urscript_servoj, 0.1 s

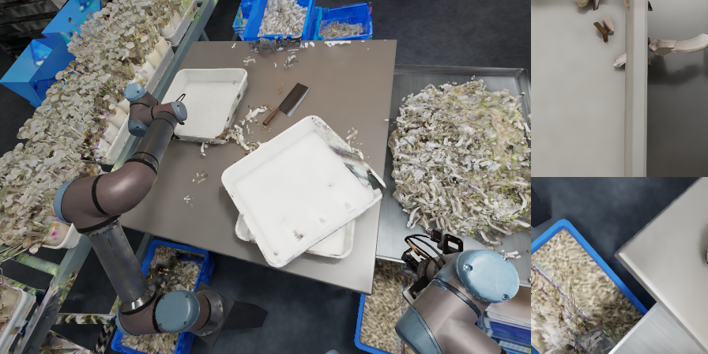R joints 69 -112 120 -99 -82 12, 372 -267 252, 8 12 -99, 53 84 14, 55. L joints 121 -49 67 -116 -93 -70, 612 809 113, 13 3 -99, -97 -19 -13, 72. Camera 196 -136 1058, 31 40 -86, 44 -86 -24
servoj([1.1960, -1.9590, 2.0948, -1.7260, -1.4288, 0.2010]) # right
rq_move(95) # right
servoj([2.1073, -0.8508, 1.1758, -2.0183, -1.6217, -1.2219]) # left
rq_move(45) # left

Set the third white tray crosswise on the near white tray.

servoj([1.1988, -1.9576, 2.0955, -1.7285, -1.4299, 0.2041]) # right
servoj([2.1069, -0.8435, 1.1828, -2.0334, -1.6218, -1.2224]) # left
rq_move(44) # left
